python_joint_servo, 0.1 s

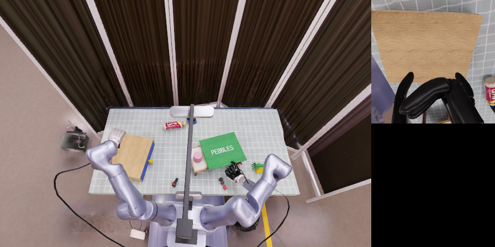R joints 51 -66 -28 -113 121 -54 -22, 344 -270 127, 99 -4 15, 15 5 -99, 6, tips -25 96 100, -47 103 128, -43 80 79, -55 82 65, -70 76 55. L joints -84 -48 57 -109 47 61 0, 411 432 230, -2 -18 -98, 99 -15 0, 70, tips 32 81 127, 50 136 140, 44 69 83, 55 73 67, 70 70 57. Camera -106 -2 1348, 51 3 -86, 4 -100 -1
right.servo_j([0.893, -1.156, -0.490, -1.976, 2.106, -0.939, -0.392])
right.gripper.move(0.006)
right.move_thumb(-0.025, 0.096, 0.100)
right.move_index(-0.047, 0.103, 0.128)
right.move_middle(-0.043, 0.080, 0.079)
right.move_ring(-0.055, 0.082, 0.065)
right.move_little(-0.070, 0.076, 0.055)
left.servo_j([-1.473, -0.832, 0.994, -1.899, 0.813, 1.072, 0.008])
left.gripper.move(0.070)
left.move_thumb(0.032, 0.081, 0.127)
left.move_index(0.050, 0.136, 0.140)
left.move_middle(0.044, 0.069, 0.083)
left.move_ring(0.055, 0.073, 0.067)
left.move_little(0.070, 0.070, 0.057)

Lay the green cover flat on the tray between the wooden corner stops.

right.servo_j([0.873, -1.182, -0.471, -1.957, 2.117, -0.940, -0.413])
right.gripper.move(0.000)
right.move_thumb(-0.025, 0.096, 0.101)
right.move_index(-0.047, 0.104, 0.128)
right.move_little(-0.070, 0.077, 0.055)
left.move_thumb(0.031, 0.082, 0.126)
left.move_index(0.050, 0.137, 0.140)
